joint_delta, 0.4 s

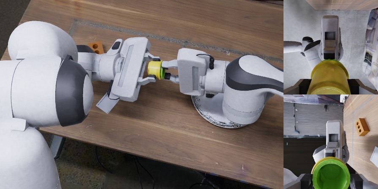R joints -55 76 83 -132 24 164 24, 491 93 257, -3 99 -16, -1 -16 -99, 49. L joints 12 31 1 -125 -87 66 20, 491 130 252, 1 -94 35, 100 1 0, 45. Camera 76 66 1042, 38 9 -92, 24 -97 0

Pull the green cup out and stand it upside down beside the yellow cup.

R442477505480498460505499 L500499500499500501500497
